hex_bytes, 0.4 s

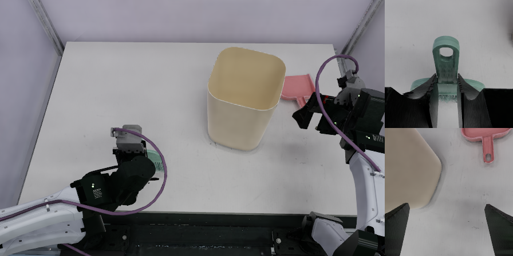R 333 754 474, -20 53 82, 95 30 4, 96. L -153 781 390, 4 30 95, 100 -3 -3, 24. Camera 956, -1 87 50, 100 1 0

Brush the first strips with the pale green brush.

8008008008008008000117EA7FE80881D7F7809FFF
